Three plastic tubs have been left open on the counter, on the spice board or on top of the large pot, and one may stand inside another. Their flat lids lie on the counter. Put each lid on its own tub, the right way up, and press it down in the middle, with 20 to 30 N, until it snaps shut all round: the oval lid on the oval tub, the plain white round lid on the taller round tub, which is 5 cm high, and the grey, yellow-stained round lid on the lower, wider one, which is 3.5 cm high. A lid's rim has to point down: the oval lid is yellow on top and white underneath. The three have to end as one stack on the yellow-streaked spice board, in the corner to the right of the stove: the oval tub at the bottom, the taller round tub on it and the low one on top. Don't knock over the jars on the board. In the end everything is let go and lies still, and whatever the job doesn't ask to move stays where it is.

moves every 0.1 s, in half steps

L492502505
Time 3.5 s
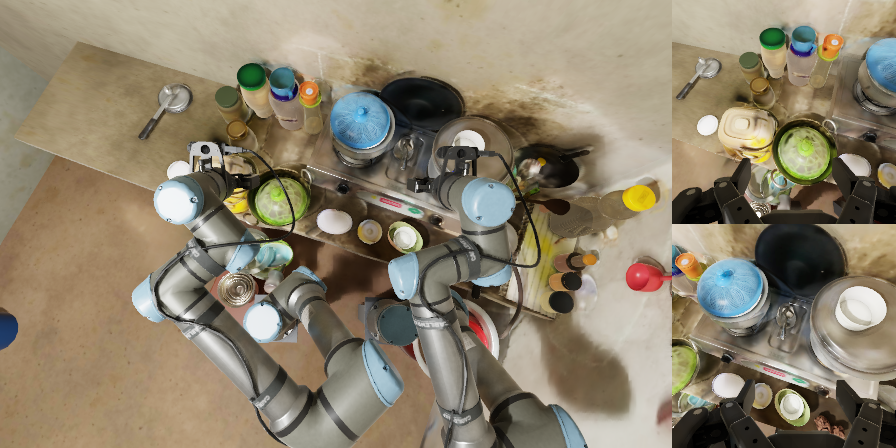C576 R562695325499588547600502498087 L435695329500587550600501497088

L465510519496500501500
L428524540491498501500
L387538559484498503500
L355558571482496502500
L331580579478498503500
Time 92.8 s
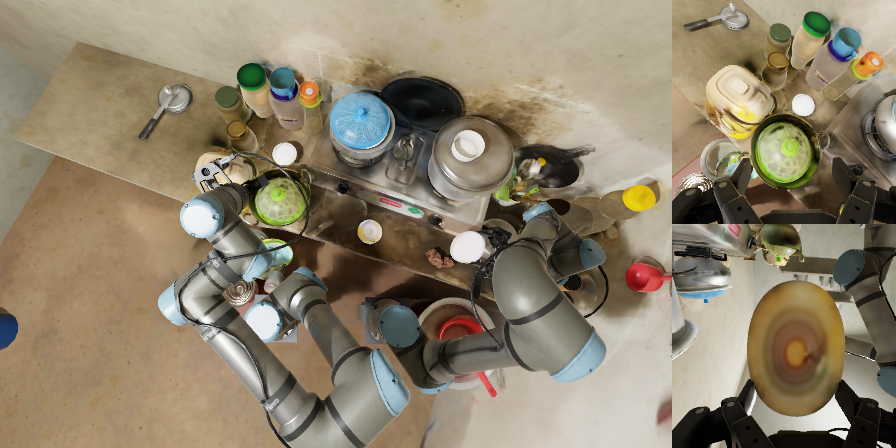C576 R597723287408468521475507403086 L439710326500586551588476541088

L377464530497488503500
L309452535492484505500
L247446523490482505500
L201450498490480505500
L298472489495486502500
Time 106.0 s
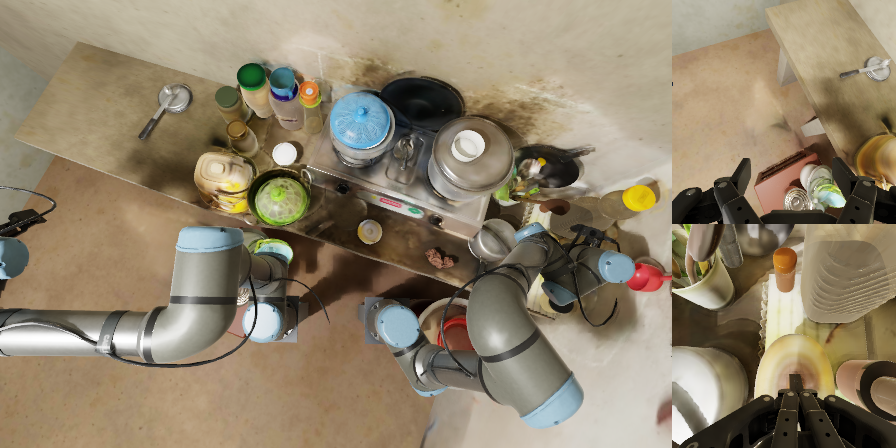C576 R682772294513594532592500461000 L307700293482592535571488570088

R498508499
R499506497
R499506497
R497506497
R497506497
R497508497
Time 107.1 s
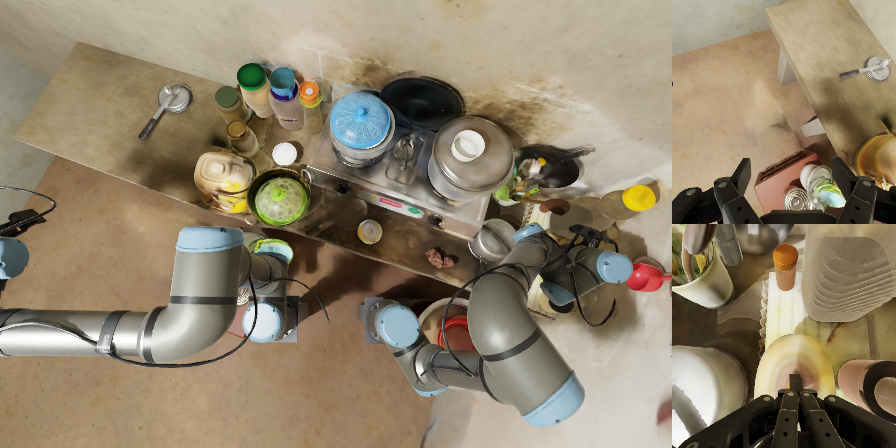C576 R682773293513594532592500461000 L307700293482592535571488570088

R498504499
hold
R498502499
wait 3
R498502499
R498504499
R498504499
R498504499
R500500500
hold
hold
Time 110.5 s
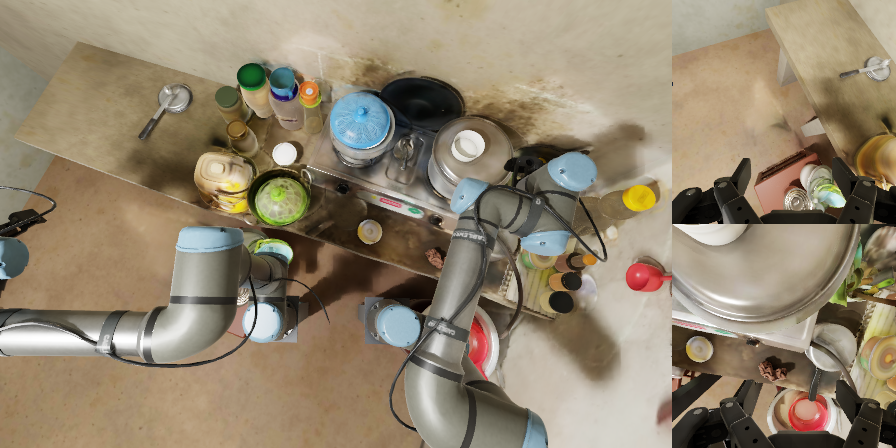C576 R611719310501600503599499488087 L307700293482592535571488570088

R430448517493494502500
R462472510
R483486505
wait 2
R494498511
R473498539
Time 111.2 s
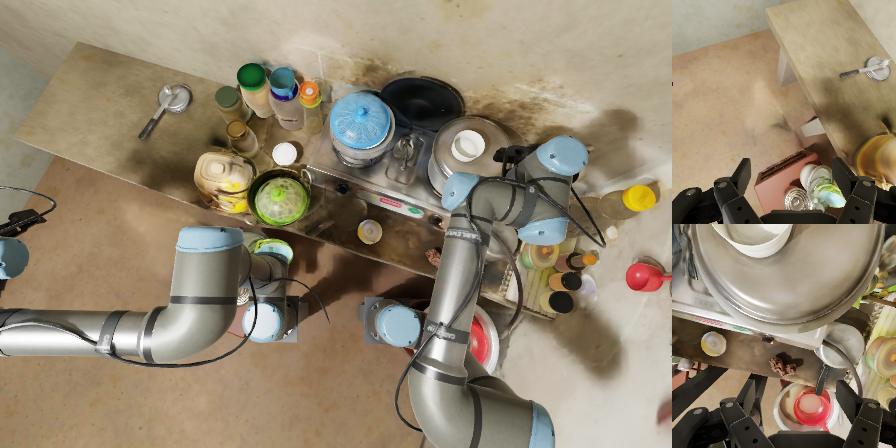C576 R602712313500600500600500490087 L307700293482592535571488570088

R440500578
R402502613
R364504636
R324508647
R286514646
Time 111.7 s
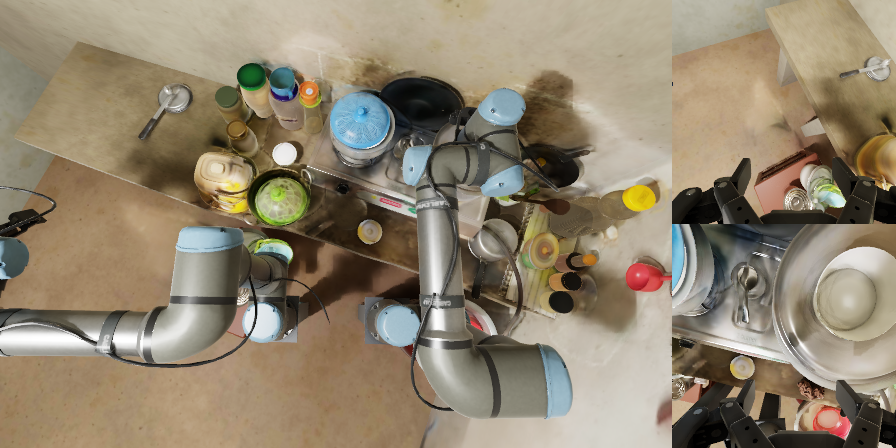C576 R574714341501600500600499490087 L307700293482592535571488570088

R252518632
R232522607
R222524576
R224526545
R243526517
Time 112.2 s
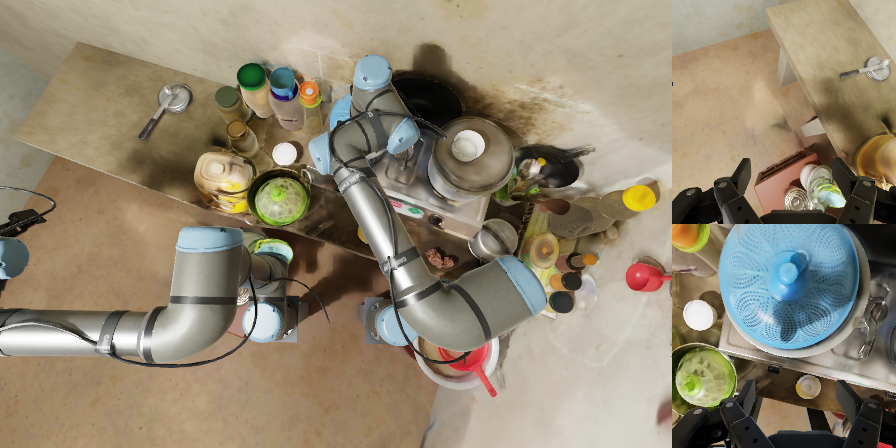C576 R513719360501600500600499490087 L307700293482592535571488570088

R280524497
R330520487
R394512487
R453506494
R488502498
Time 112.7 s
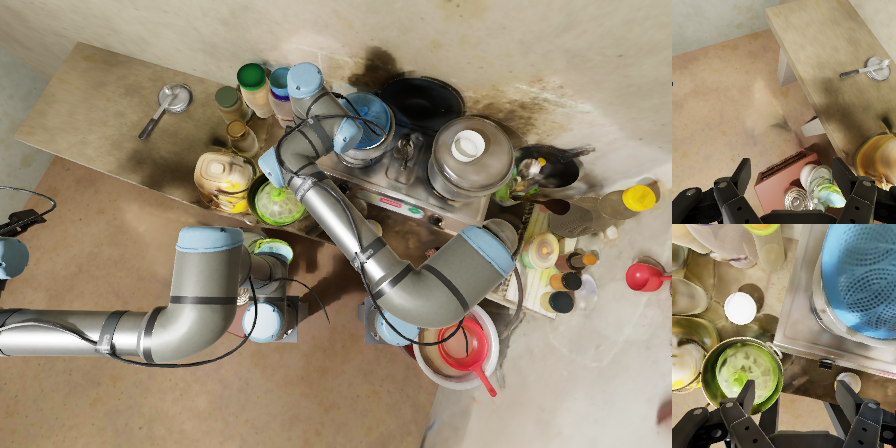C576 R484723359501600500600499490087 L307700293482592535571488570088

hold
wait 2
R481522512
R437586545
R384670579
R352740591
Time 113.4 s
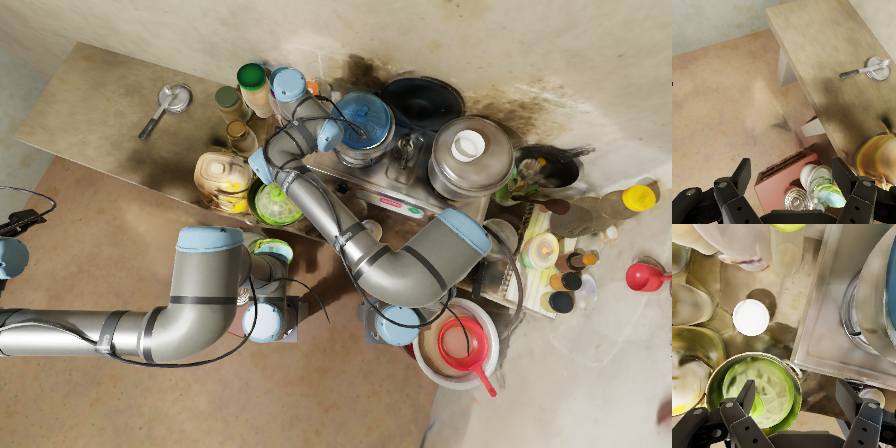C576 R470742368500600501600500490087 L307700293482592535571488570088

R401670556
R413676541
R423674532
R422680527
R467582509
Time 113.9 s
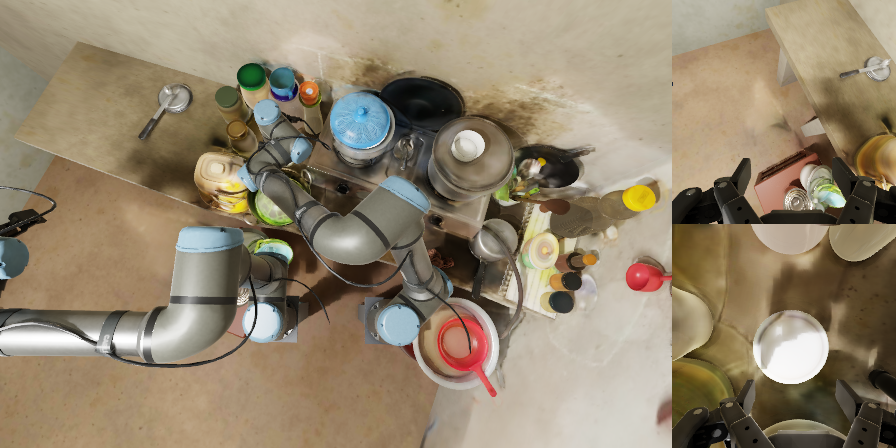C576 R451782377501600500600499490087 L307700293482592535571488570088

R491520501
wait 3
R500506500
R499510502
R499516502
R501516503
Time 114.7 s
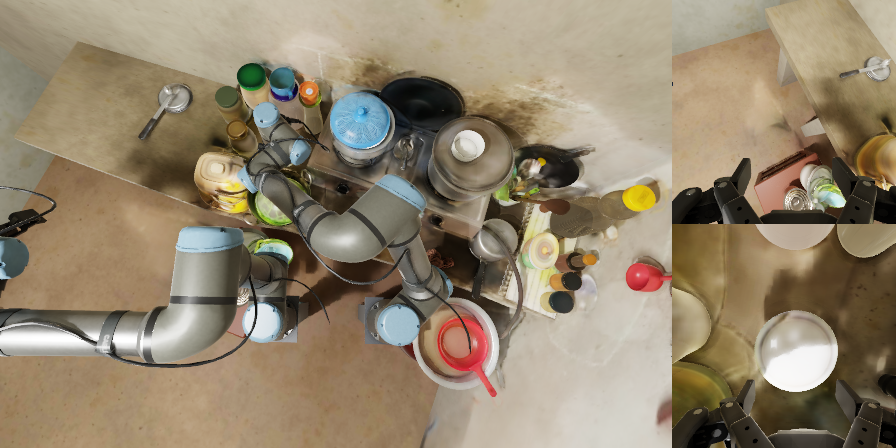C576 R450785378500600500600500490087 L307700293482592535571488570088

R502514501
R502514501
R503512499
R502512501
R503512499
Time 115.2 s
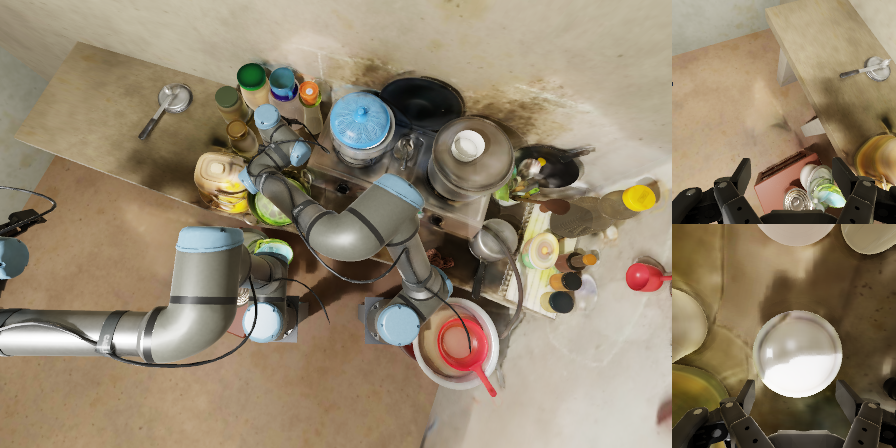C576 R450787378500600501600500490087 L307700293482592535571488570088

R502512501
R503512499
R503512499
R503510503
R502508505
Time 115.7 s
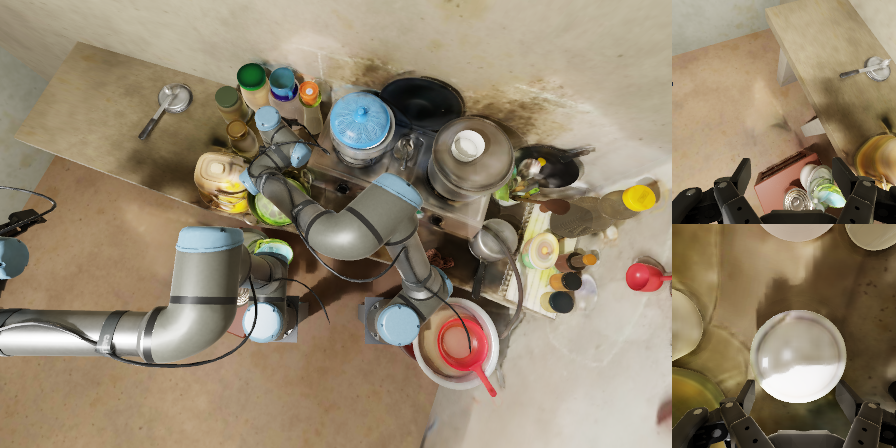C576 R450789378500600500600500490087 L307700293482592535571488570088

R503504510
R503502510
R504502512
R503502510
R502502505
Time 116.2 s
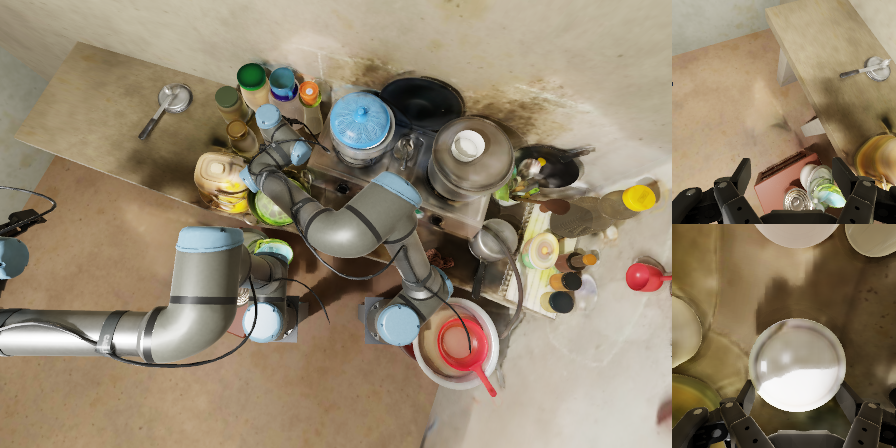C576 R450790380501600500600500490087 L307700293482592535571488570088

R503500499
R503500499497500501492
R503500499499500502492
R502498501500500500493
hold
